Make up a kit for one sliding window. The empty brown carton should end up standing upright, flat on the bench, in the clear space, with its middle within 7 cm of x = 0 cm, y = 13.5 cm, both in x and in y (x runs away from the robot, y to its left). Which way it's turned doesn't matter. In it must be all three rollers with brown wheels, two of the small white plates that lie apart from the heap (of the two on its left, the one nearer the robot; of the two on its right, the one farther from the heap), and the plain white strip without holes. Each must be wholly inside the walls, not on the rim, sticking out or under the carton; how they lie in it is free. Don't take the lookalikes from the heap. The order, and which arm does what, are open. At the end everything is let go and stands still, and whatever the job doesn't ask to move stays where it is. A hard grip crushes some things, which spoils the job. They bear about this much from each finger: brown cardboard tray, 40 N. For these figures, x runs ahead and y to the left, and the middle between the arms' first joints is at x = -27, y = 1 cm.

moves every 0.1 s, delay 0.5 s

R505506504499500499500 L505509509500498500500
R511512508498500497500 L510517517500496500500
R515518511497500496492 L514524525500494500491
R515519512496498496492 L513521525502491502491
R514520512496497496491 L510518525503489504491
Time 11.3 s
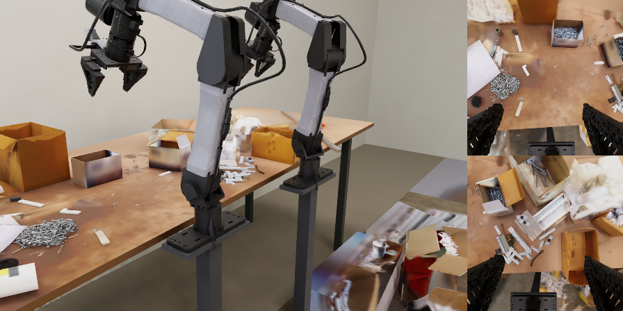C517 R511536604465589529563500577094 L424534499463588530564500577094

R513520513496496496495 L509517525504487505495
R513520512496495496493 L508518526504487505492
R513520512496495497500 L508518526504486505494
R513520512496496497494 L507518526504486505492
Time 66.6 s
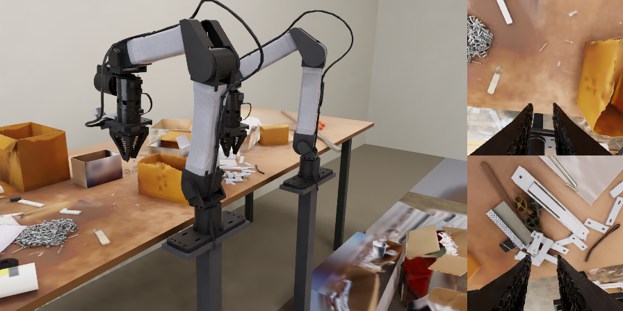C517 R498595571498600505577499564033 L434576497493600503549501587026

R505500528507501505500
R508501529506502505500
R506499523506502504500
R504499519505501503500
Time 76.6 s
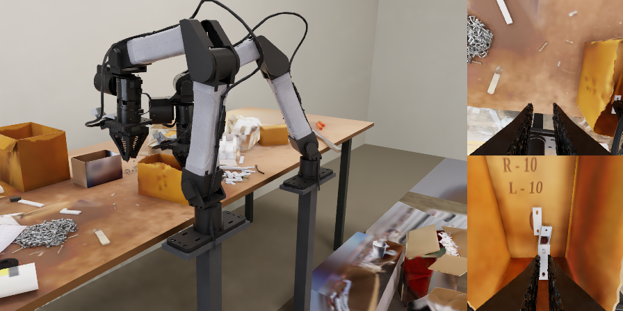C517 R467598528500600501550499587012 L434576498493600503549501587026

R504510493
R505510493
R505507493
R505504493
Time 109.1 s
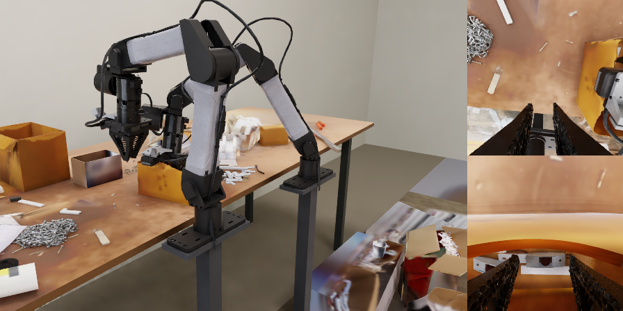C517 R451607532487597480413499550061 L434576498493600503549501587026

hold
hold
hold
hold
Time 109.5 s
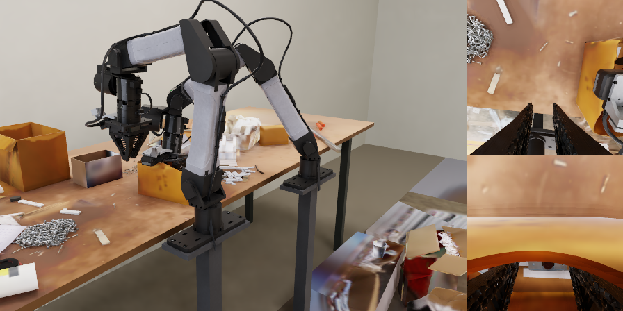C517 R451607531488597478412500548061 L434576498493600503549501587026

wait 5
R499481501
R498464500
R498442503502504502500
R500428506503508503500
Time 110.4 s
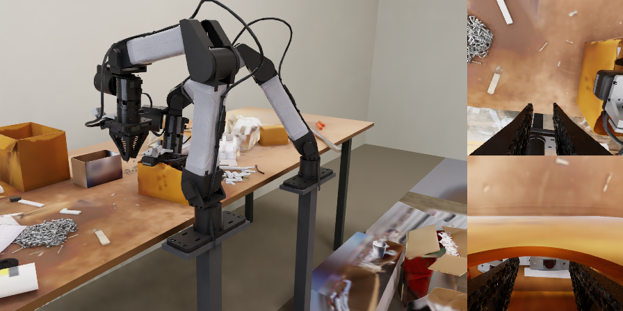C517 R452607531489597478412501548061 L434576498493600503549501587026

R509433517504512503492
R515441526505515503492
R520460537505516503492
R520475545506516502500
R521488550506516502495
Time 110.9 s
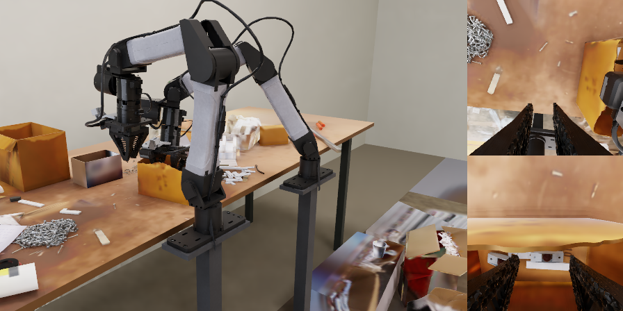C517 R450597531489597478413501549061 L434576498493600503549501587026

R521496549506515502500
R519499547506514503495
R514498546506513506500
R510498546506512508500
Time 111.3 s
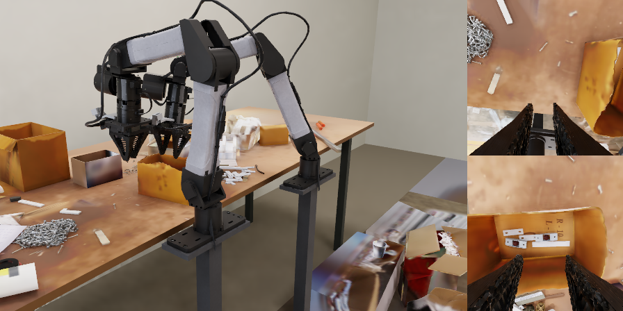C517 R454584538484597482418497558050 L434576498493600503549501587026

R507499546506511509500
R506501546506509509495
R506503545507508509495
R506504545507508509495
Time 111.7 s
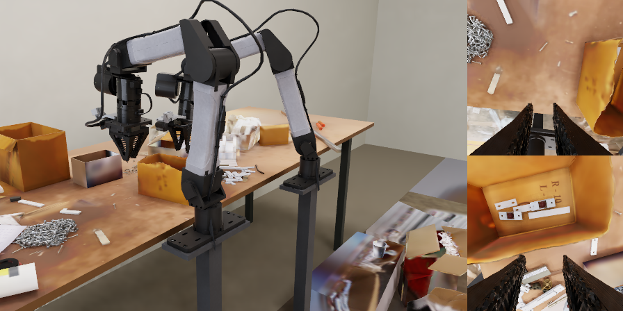C517 R463586551488598487426500567044 L434576498493600503549501587026

R506504545508508510500
R506504546508508510495
R506504547509508510500
R505504547509508510490
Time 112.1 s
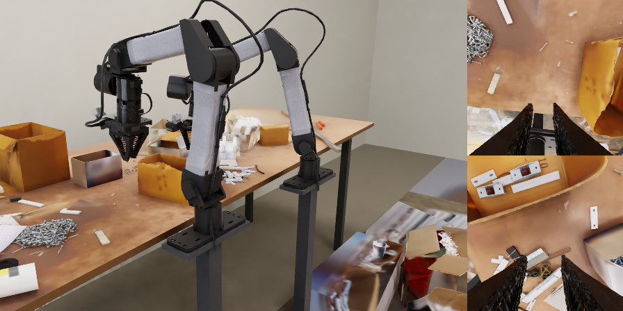C517 R469590564486599490434498575040 L434576498493600503549501587026

R505504547509508509492
R505502545509507509500
R504501541509507508500
R503500535509505508500
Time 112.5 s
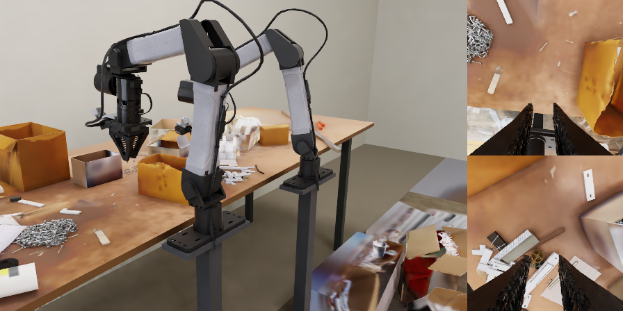C517 R474595575484598493442496581034 L434576498493600503549501587026

R499497526508503507500
R498496523508503506500
R498496522508503506500
R501497522507504505500
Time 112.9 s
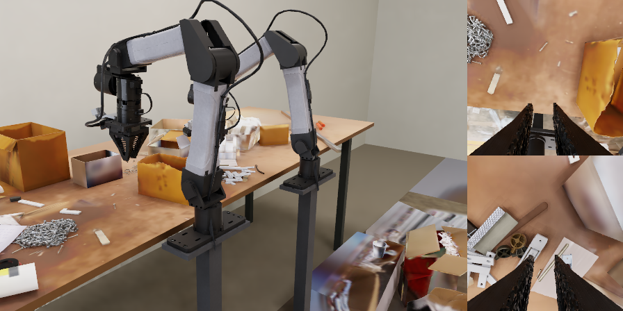C517 R478599587481598498449492586027 L434576498493600503549501587026

R502498521507504505500
R501498520506503504500
R500498519506503504500
R501498520506503504500
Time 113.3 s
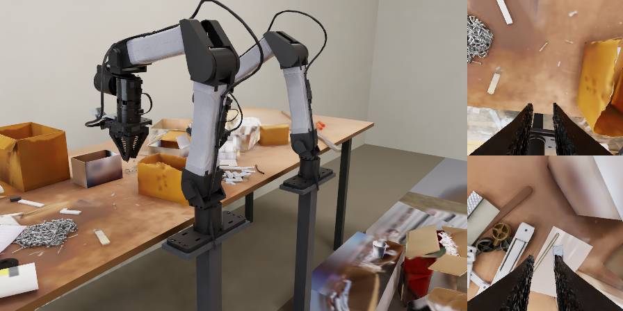C517 R479601591479598500451489587027 L434576498493600503549501587026

R501499519506503504500
R501499516506503503500
R500499513506502503500
R499499511506502503500
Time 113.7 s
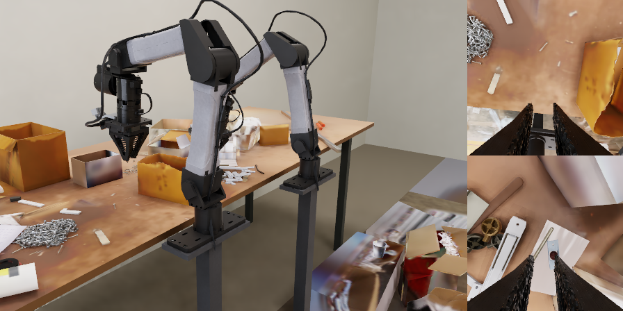C517 R480601594478598502454488588027 L434576497493600503549501587026

R499498511505502503500
R499498511505502503500
R498497511505502503500
R499497509505501502500
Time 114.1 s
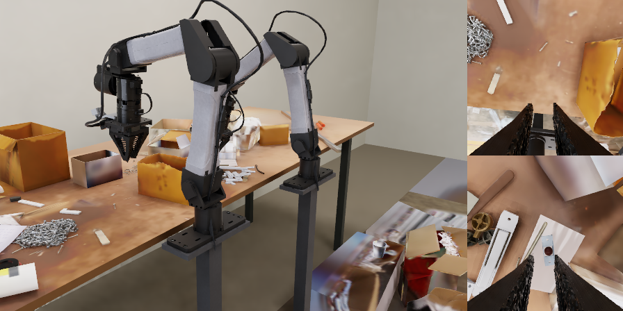C517 R481602597477597503455487588027 L434576497493600503549501587026

R499496507504501502500
R499496504503500502500
R499495502
R499495501
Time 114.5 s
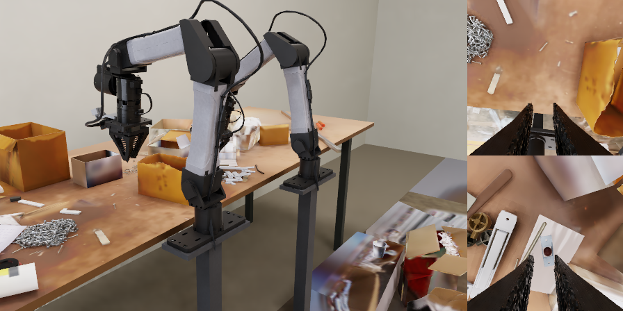C517 R481602597477597504456486589027 L434576497493600503549501587026

R499497500
hold
hold
hold
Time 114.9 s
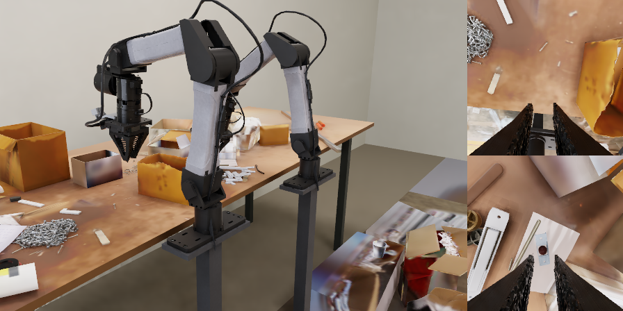C517 R481602599475597507456482588027 L434576497493600503549501587026

R501504500500497498500
R503507501501494496500
R505510501501492495500
R506513501501491494500
R505516500500493494500
R505519499499496495500
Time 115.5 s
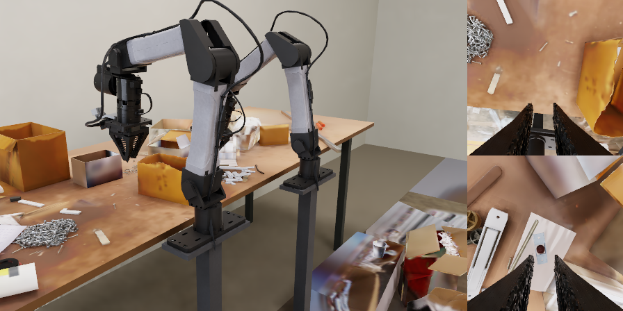C517 R481601599475596508456481588027 L434576497493600503549501587026

R504522499499498495500
R504523499498499496500
R503523499498499496500
R502523498498499497500
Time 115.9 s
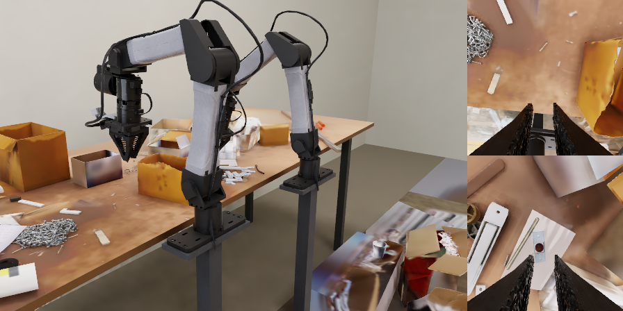C517 R481601600475596509449479584027 L434576497493600503549501587026

R502519499498500497500
R502519498498500497500
R502519499498500497500
R503518498498500497500
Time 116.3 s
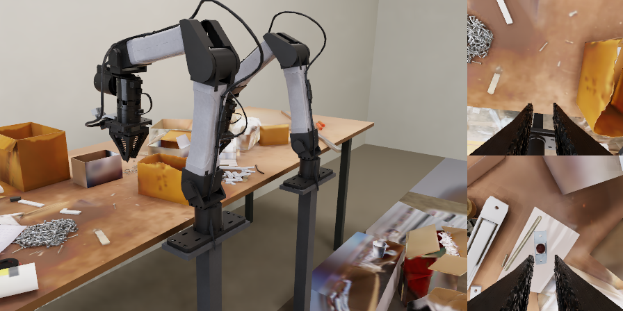C517 R482605600477597509447480582027 L434576497493600503549501587026

R503517498498500497500
R503514498498500497500
R503513498498500497500
R503513497497500497500
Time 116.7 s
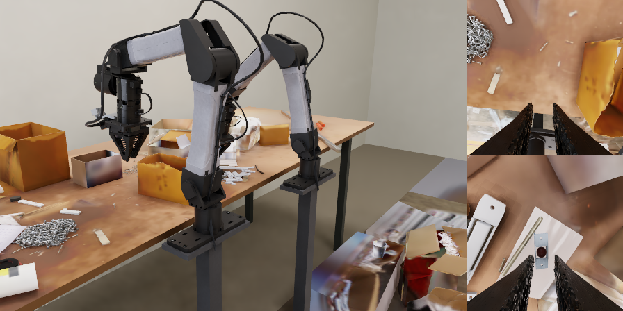C517 R481607600476597509447479582027 L434576497493600503549501587026

R504513497497500496500
R504511497498500497500
R502506498499500498481
R501502499499500499481
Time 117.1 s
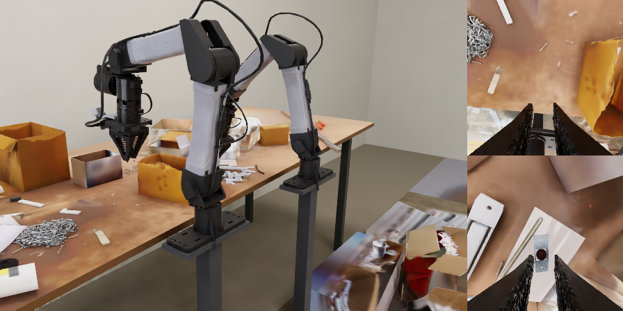C517 R481608600476597510447479582027 L434576497493600503549501587026

R501502499499500499491
R501502499499500499492
R501501499500500499492
R501501500500500499492
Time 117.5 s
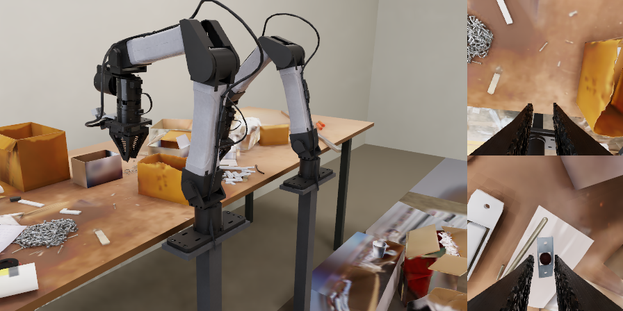C517 R482610600479597508447482583017 L434576497493600503549501587026

hold
hold
hold
hold
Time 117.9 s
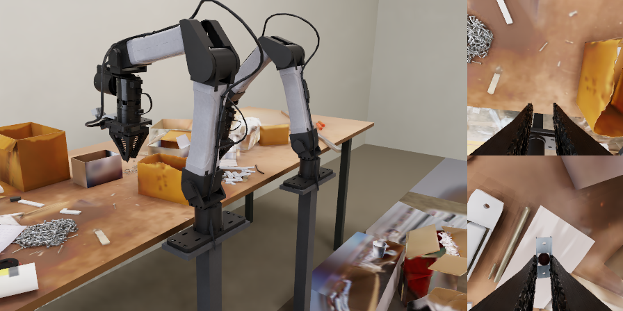C517 R482610600479597508447482583017 L434576497493600503549501587026

R500490500500501500490
R500479500
R498466492499507499490
R495454484498513499490
R492452473498518500490
R491454462498519501490
R494460458498520500490
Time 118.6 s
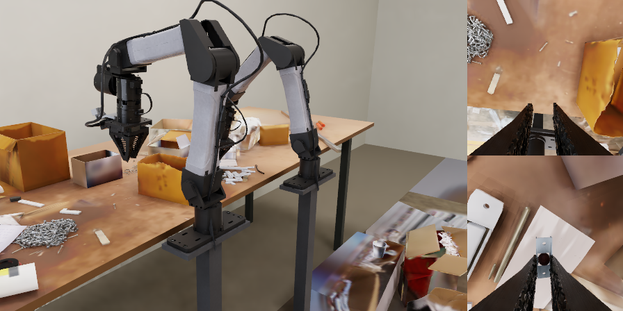C517 R482610600479598508446482583017 L434576497493600503549501587026

R496464459498522499490
R495463461498523500490
R494462462498523501490
R495461462498523502490
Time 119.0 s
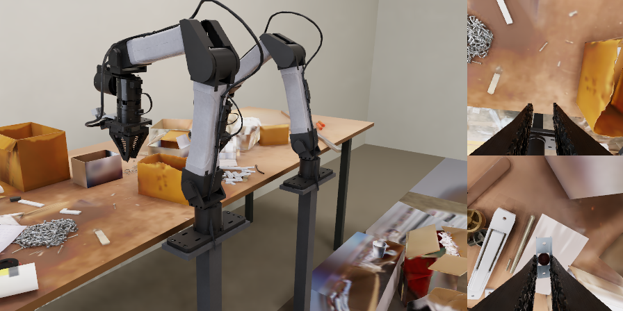C517 R480602593483598507454486588017 L434576497493600503549501587026

R495461462499524501490
R496461461499523501490
R496461461499523501490
R498465461498523500490
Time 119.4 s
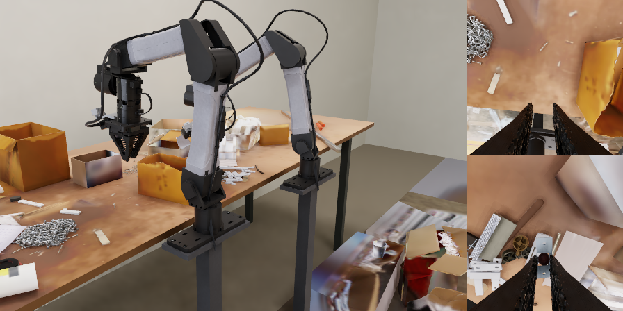C517 R477597579489599506467490594017 L434576497493600503549501587026

R499468461498523499490
R499473461498523498490
R500479460498523497490
R501483459497524496490
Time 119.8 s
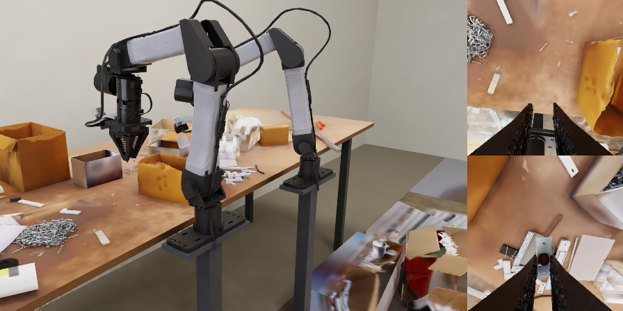C517 R473590566490599506482492598017 L434576497493600503549501587026

R500484459498524497490
R499486459498524497490
R499489458497524497490
R500497459497525497490
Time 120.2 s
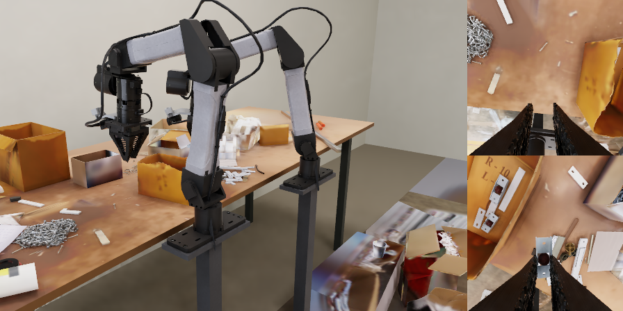C517 R470583553491599505499495600017 L434576497493600503549501587026

R500503460496526497490
R502514467495526497490
R501522474495527497490
R500526483495521499490
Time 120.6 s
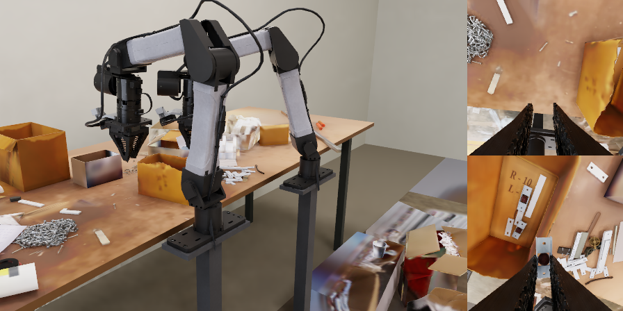C517 R468581539495600504516497599017 L434576497493600503549501587026

R500528489496515500490
R499526491496510501490
R496514492497507503490
R495511492497505504490
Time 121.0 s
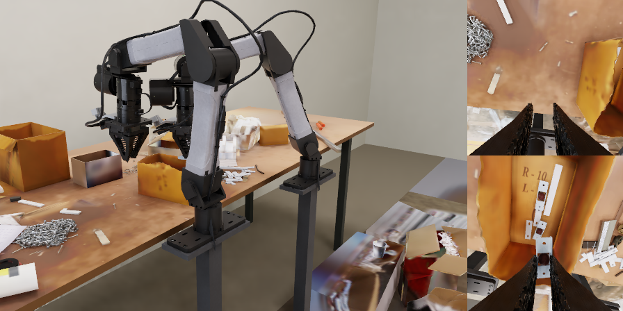C517 R467586529500600503536497593017 L434576497493600503549501587026

R496509492497504503490
R499510493497503502490
R499509493497502502490
R500508493497502502490
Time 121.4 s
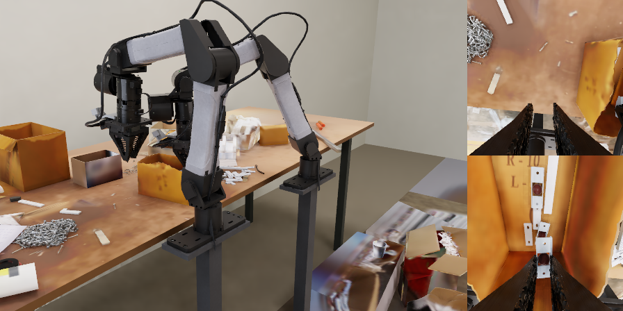C517 R468596528503600502545496589017 L434576497493600503549501587026

R499507493498502502490
R499508493498502501490
R500508494498502501490
R501505494498502501490
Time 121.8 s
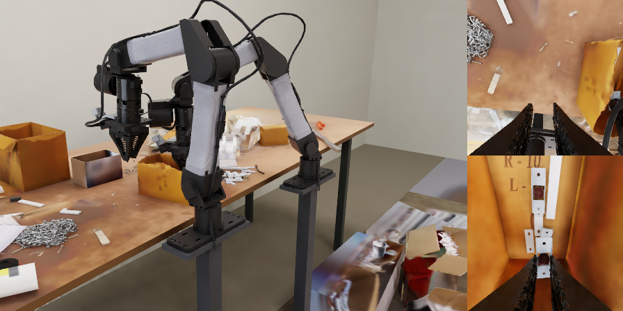C517 R467600528502600502547497588017 L434576497493600503549501587026

R501501494498502501490
R500498494498502502490
R500498494498502501490
R501498494498502501514
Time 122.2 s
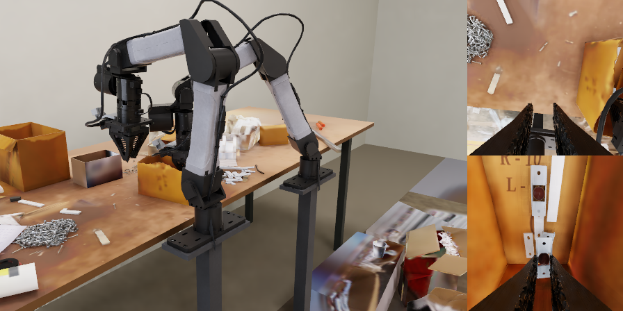C517 R467603528502600502547498588017 L434576497493600503549501587026

R501498494498502501511
R501498494498502501508
R501497496
R500497498
